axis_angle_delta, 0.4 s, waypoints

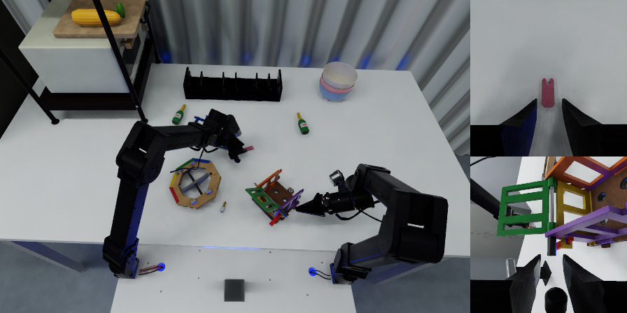R 150 -185 109, -5 93 -37, 31 -34 -89, 24. L 428 -18 24, 27 -66 -70, -93 -38 0, 28. Camera -171 4 853, 56 1 -83, 2 -100 1

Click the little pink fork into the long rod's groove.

right rotation: 0.15 -0.97 -0.19 0.1; gripper: 2.5
left position: 0.5 -0.7 -1.0; rotation: 0.19 0.08 0.98 0.3; gripper: 2.7
